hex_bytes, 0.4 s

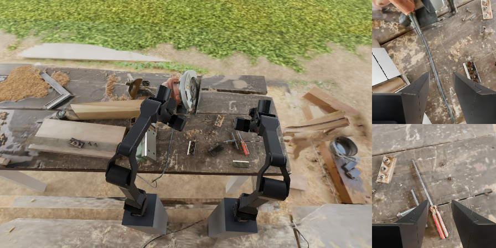R 331 830 499, 9 88 46, 98 1 -21, 30. L -71 779 508, 22 90 37, 88 -2 -48, 30. Camera 965, 1 85 53, 100 -1 0

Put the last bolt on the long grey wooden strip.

7FF7FA80080C8097E9A41A3BC03BAE7047BDA10A76
